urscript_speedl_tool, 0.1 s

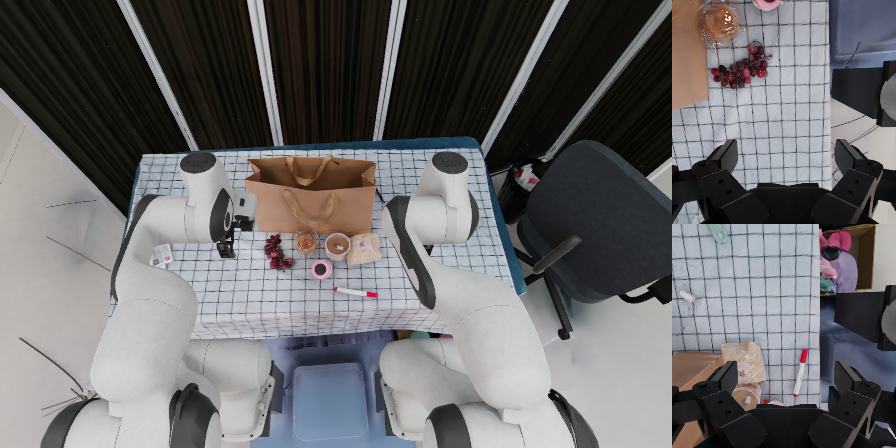R 225 911 454, 1 100 -1, 1 -1 -100, 85. L -271 919 452, -1 100 -3, -1 -3 -100, 85. Camera 1227, 0 88 48, 100 0 0

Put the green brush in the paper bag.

speedl(in_tool([0.097, -0.073, 0.132, 0.03, 0.69, -0.35]), a=5) # right
rq_move(0) # right
speedl(in_tool([0.000, 0.000, 0.000, 0.00, 0.00, 0.00]), a=5) # left
rq_move(0) # left
